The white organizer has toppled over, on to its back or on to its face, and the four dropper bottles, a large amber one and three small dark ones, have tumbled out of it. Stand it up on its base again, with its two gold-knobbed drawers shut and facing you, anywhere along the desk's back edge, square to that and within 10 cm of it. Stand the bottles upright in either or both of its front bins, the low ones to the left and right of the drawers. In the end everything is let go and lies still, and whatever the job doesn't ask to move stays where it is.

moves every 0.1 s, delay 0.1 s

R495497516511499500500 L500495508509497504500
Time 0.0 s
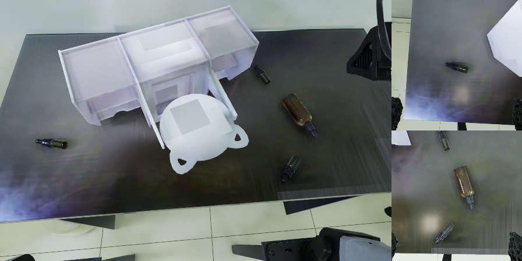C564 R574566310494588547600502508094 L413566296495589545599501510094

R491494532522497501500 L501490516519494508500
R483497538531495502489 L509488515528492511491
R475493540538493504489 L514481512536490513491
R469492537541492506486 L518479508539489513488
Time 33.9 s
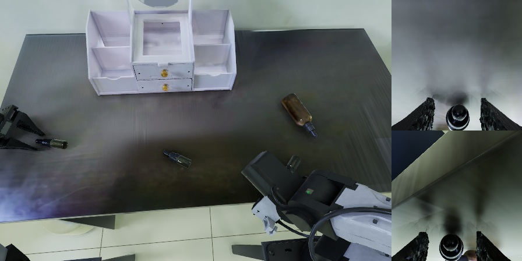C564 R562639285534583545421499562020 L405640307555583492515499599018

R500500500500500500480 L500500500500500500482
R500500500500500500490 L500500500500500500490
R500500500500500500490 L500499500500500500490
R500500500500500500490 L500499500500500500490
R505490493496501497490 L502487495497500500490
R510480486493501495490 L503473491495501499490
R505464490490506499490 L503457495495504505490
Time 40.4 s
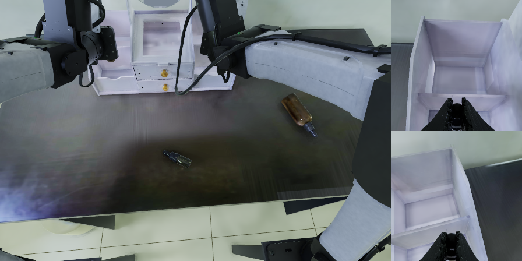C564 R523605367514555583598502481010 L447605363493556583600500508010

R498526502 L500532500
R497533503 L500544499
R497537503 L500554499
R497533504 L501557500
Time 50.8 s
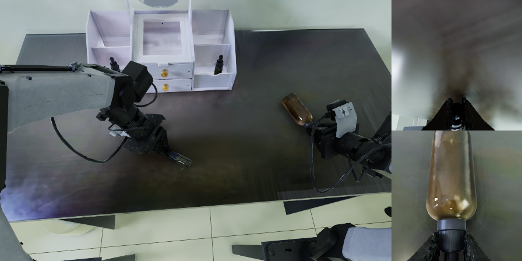C564 R585637319469564570591500540022 L488640300551583476544499590010

R499500497500500500478 L499500500500500500490
R499500497500500500478 L500500500500500500490
R497495490494502502490 L497489496499500501490
R496490483488504504490 L494477492497501503490
R498475481484513502490 L491464501505505502490
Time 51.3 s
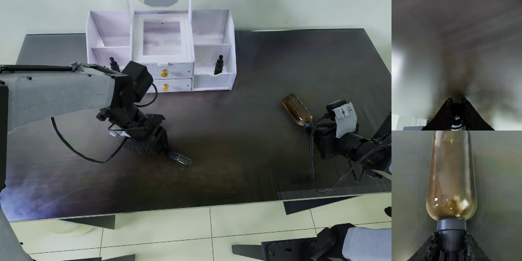C564 R585636317469565569592502539022 L488640300550583475544500590010

R500462483482522499490 L488450512514510501490
R496453487482532496490 L484448533529517499490
R493451489482541495490 L480454545539522499490
R485453487481544497490 L471465547541524501490
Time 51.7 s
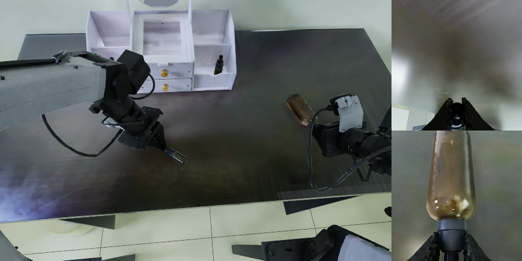C564 R580624314486576563598502520022 L484631304546587483554487583010

R483455484481547500490 L468471548541525503490
R481454483481547502490 L468470550542527505490
R480452482483547503490 L468467550543527507490
R477454485482545506490 L468464550543528510490
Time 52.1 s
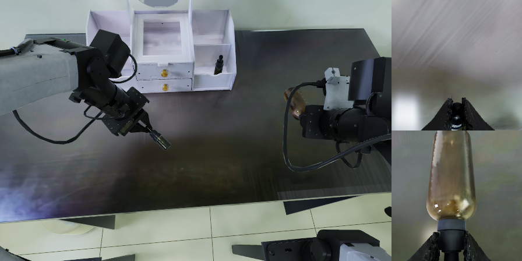C564 R566610312502586550599505487022 L475627314541591502571467562010

R474459487480544508490 L468462551544528511490
R472464491478542511490 L468461552543527513490
R469466495478540513490 L468460553543527515490
R468470502477538516490 L469457554543526517490
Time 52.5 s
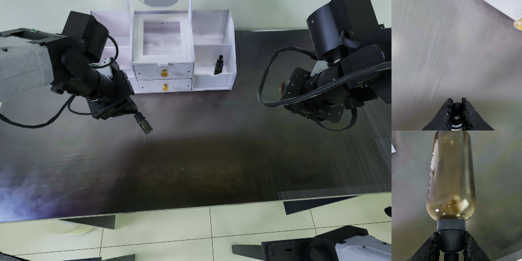C564 R553598314505595532587512452022 L466622325536591523586458530010

R463474506476535520490 L470454555544526518490
R460478513475532524490 L471449556544526519490
R459482518475529527490 L473445557545525520490
R459483525477527530490 L479439559546524519490
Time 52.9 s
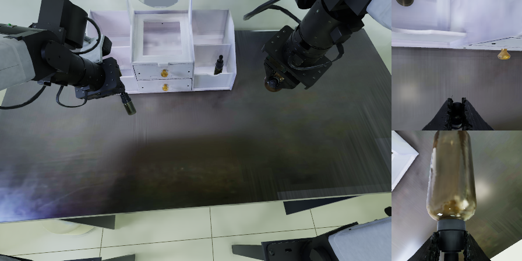C564 R539591324490598516565519426022 L458616337531585542595468497010

R460483531480526533490 L484432561548524518490
R462482534482526534490 L493422561550522515490
R462481533483525535490 L499415561551521513490
R461478538487524537490 L502435552545517509490
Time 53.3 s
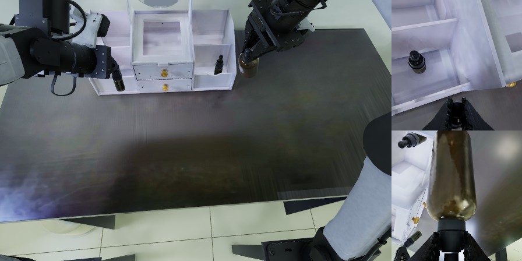C564 R528587340463592511538526411022 L455608350531572562594486469010

R460477543491523539490 L503456543538513506490
R463477544495522538490 L501480528526509503490
R464476547499521537490 L500501516514506502490
R472497539496517527490 L499499512510504501490
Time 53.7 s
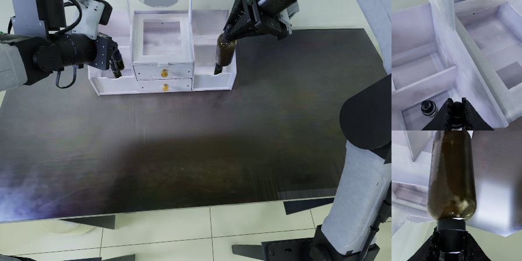C564 R518585352439578516508526404022 L456607356533561572592498460010

R480517530491513517490 L499490512509503500490
R488521521491508510490 L499480513510503500490
R491526514491503505490 L499478513510503500490
R494518508493501504490 L499478513510503499490
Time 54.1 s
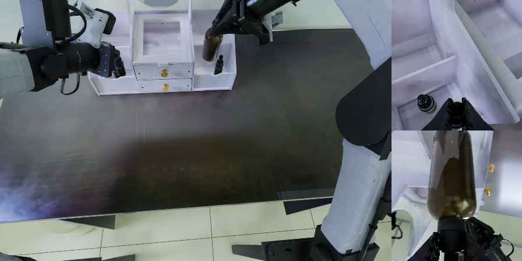C564 R514592358434573518494518402022 L456610355533562571591498460010

R496507504496500504490 L499478513510503499490
R497496503499499505490 L499478513510503499490
R497492503500499505490 L499478513510503499490
R497492503500499505490 L499479512509503499490
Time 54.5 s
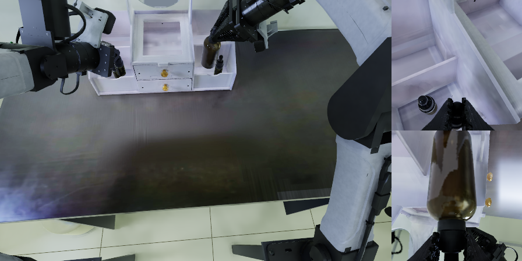C564 R514595359435574515493515401022 L455609356533560572591499459010

R496492502500499505490 L501482510508502500490
R496493501500499504490 L502485508506501500490
R497496501500499503490 L502488506504501500490
R499498501 L501491504
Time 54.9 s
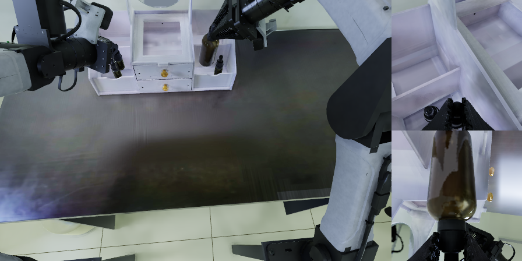C564 R513593359432572515494516401022 L455605358535556575590501457010

L501495502
hold
L500502499
L500502499
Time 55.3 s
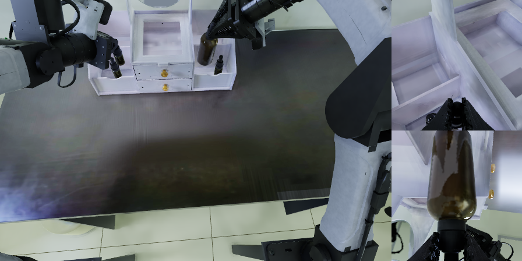C564 R513593360431571515494515401022 L455604359535555576590501457010

hold
L500502499
L500502499
L500502499
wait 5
R499505500499500499490 L500507499
R499510501498500499490 L499512499
R498520503495500498490 L499523499
R496530505493500497490 L499533499
R496536506492500496490 L499542498
R496539505491500495490 L499545497
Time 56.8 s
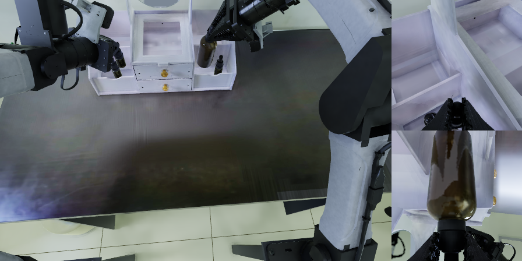C564 R512600362432572512494511401022 L455610359535556575590501457010

R496534503492500495490 L499538498
R496529501493500494490 L499530500
R497522499494500495490 L499520501503499500490
R498517498495500495490 L499515500503499500490
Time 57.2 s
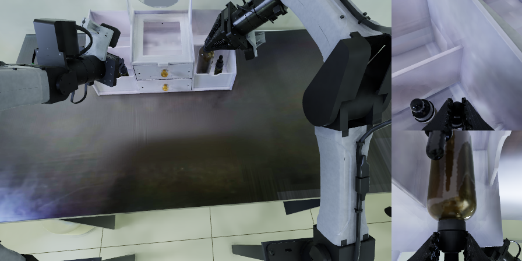C564 R512609365434574507494505400022 L455621358535557574590500457010

R499512496496500496490 L498511499
R499509494497500496490 L498509498
R499508494497500496490 L498509497
R499507494497500496490 L498510496
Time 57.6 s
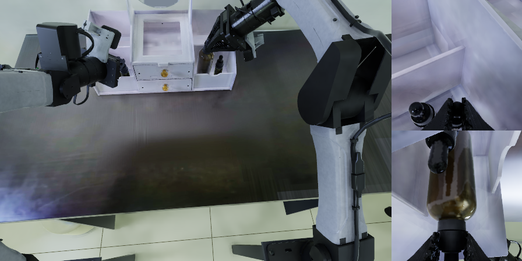C564 R512610365434575507494504400022 L456621359536555576590501457010

R499507494498500496490 L498511496
R498507495498500496490 L498511495
R498507495498500497490 L498510496
R498505495498500498490 L498505498
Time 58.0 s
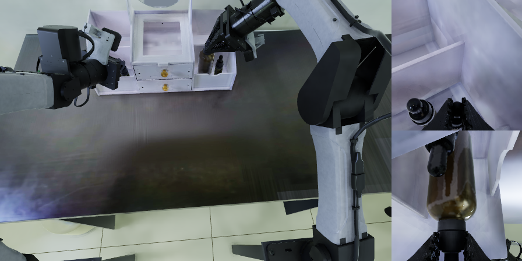C564 R512611365436576506494503400022 L455623358535556575590501457010

R498505496
R500504497
R501503498
R501501498
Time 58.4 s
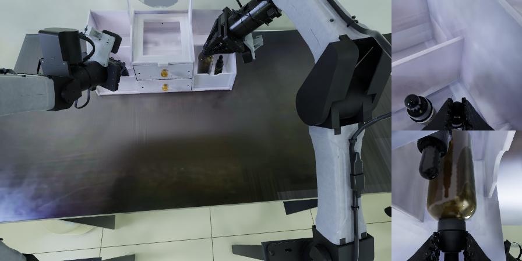C564 R511612364436577506494502400022 L455623358536555576590501457010

R501501498
R501501499
R501501499
R501501499
R501501499
R501501499
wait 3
R501501499499500499514 L500501500500500500518
R501501499499500499514 L500501500500500500518
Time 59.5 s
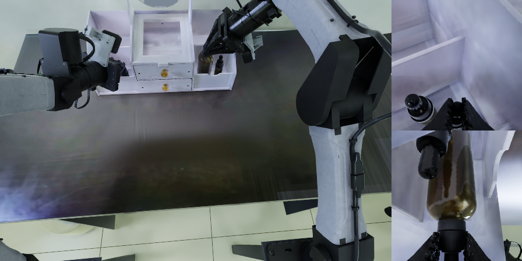C564 R511612364436577506494502400022 L455623358535555576590501457012

R501501499499500500513 L500500500500500500515
hold
hold
hold
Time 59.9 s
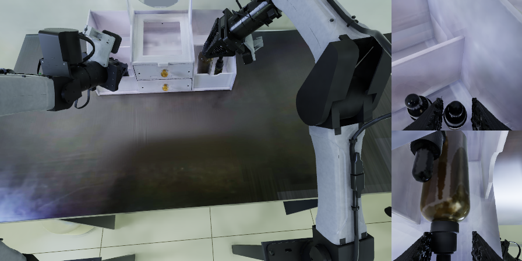C564 R511612363436577504494501400035 L455623358535555576590501457026

R500487504507499503500 L498496492498501500500
R500474506512499506500 L496492484496501500500
R503453502517496509500 L490479475496500500500
R505428500523493511500 L486462470497499500500
R511417497530485515510 L478451460499493501508
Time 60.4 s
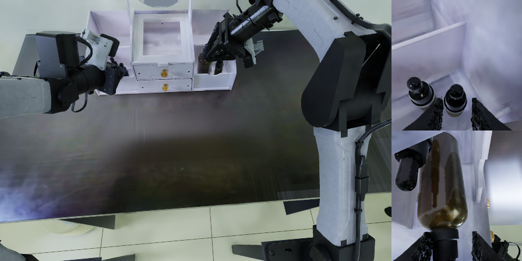C564 R512610360435576505496502400035 L452622353534558574591500459026

R518416494536479517510 L473449454500487502508
R521431491534478516512 L470461444498480502517
R520446490530479514507 L468472441497475501513
R513460491524483511507 L473482445496476500516
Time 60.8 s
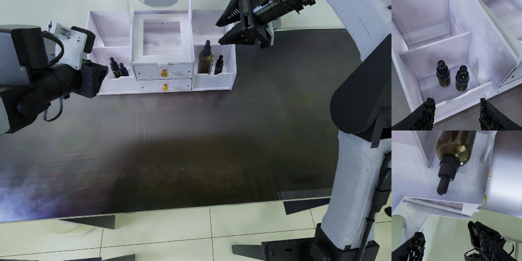C564 R519592359426566513509529405051 L445606339522556580596503472046

R509467492519486509500 L479487451496480499509
R504471494515490506500 L487487465498486498509
R502472497512494505500 L496488473499491497505
R501473499511496505500 L500492483499495498500
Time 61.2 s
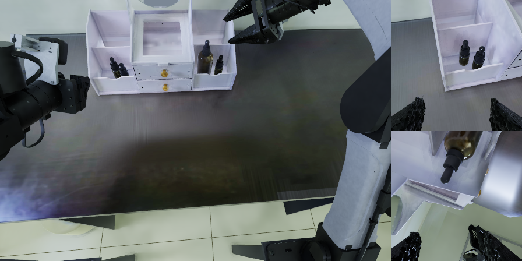C564 R522591358423562511516536408054 L438602328508556583599502489059

R500472500511497505500 L502496488499498498500
R500472501510497505500 L502498492
R500473501510498505500 L502498492
R500472501510498505500 L502495493
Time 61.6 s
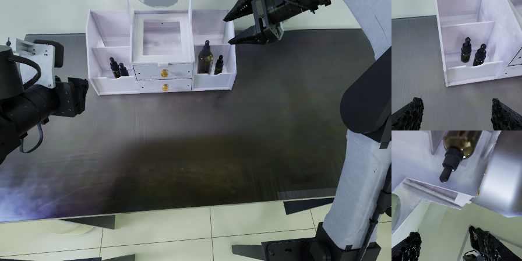C564 R522590357422562511516536408054 L438602326508556582600501490059

R501474501510498504500 L502495494
R500479501508498503500 L502495495
R499489502505499502500 L502498497
R499497503 L502500498
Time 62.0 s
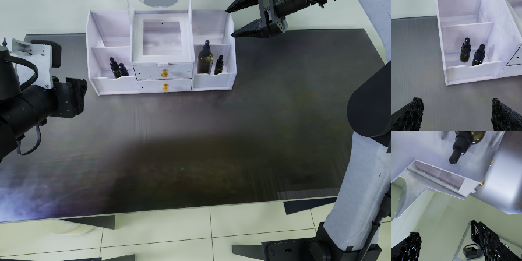C564 R522584357420558513517543411054 L439601325508556582600500490059

R499501503
R500501503
R500501503
R500501503
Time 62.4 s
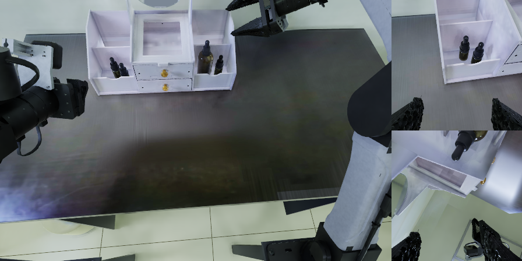C564 R522584357419558513517543411054 L439601324508557582600500490059

R500501503
R500501503
R500502502
R500503502
R500504501
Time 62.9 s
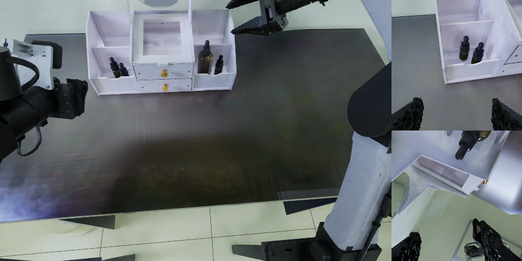C564 R522583357419557514516545412054 L439601324508557582600500490059

R500504500
R500504500
R500504500
R500504500
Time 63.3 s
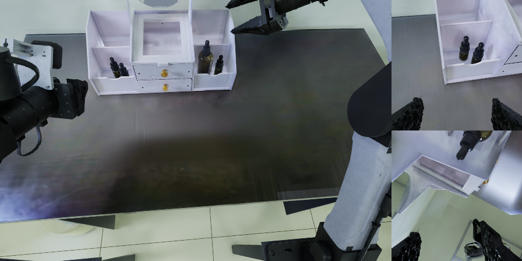C564 R522583357419557514516545412054 L439601324508557582600500490059

R500504500
R500504500
R500503500
R500504500
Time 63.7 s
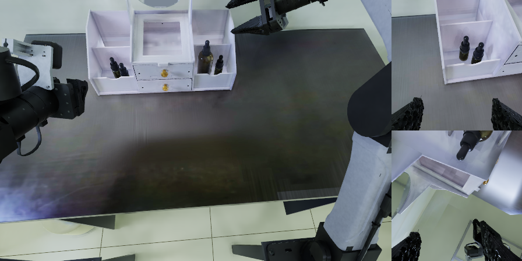C564 R522583357419557514516545412054 L439601324508557582600500490059

R500503500
R500503500
R500503500
R500503500
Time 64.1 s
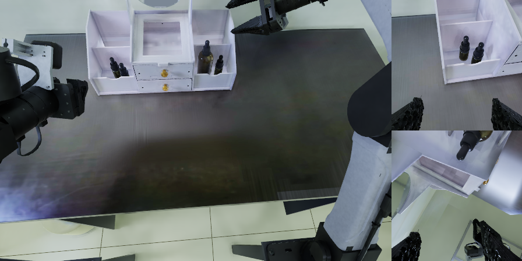C564 R522583357419557514516545412054 L439601324508557582600500490059

done
